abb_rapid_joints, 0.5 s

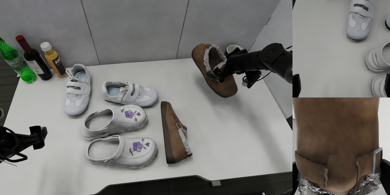R joints -3 105 -77 35 36 109, 472 -276 187, 58 28 -76, -61 78 -17, 91. L joints 23 48 -41 -15 51 22, 227 355 251, 61 7 -79, 12 -99 1, 101. Camera 26 43 712, 53 -5 -84, -9 -100 0
T_ROB_R: MoveAbsJ [-3.4,105.0,-76.6,35.2,36.3,108.7], vmax, fine, tool0;
T_ROB_R: g_MoveTo 90.6;
T_ROB_L: MoveAbsJ [23.4,48.0,-41.2,-14.8,50.5,21.7], vmax, fine, tool0;
T_ROB_L: g_MoveTo 100.8;

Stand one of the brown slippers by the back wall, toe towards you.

T_ROB_R: MoveAbsJ [-7.7,108.4,-71.6,49.1,21.1,114.7], vmax, fine, tool0;
T_ROB_R: g_MoveTo 49.6;
